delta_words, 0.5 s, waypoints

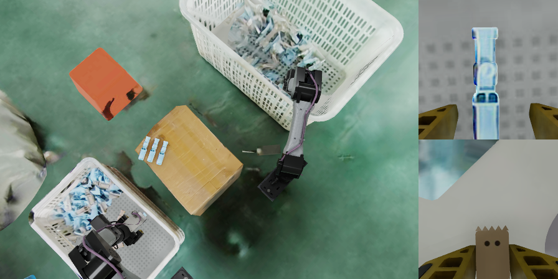R 378 1485 592, 5 99 12, 96 -1 -26, 25. L -323 1387 -20, 24 94 24, 72 -1 -69, 60. Camera 1506, 0 97 26, 100 0 0

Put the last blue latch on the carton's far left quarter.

R left 4 down 4 away 8 tipaway 2 open 17 L left 2 tipaway 0 close 20
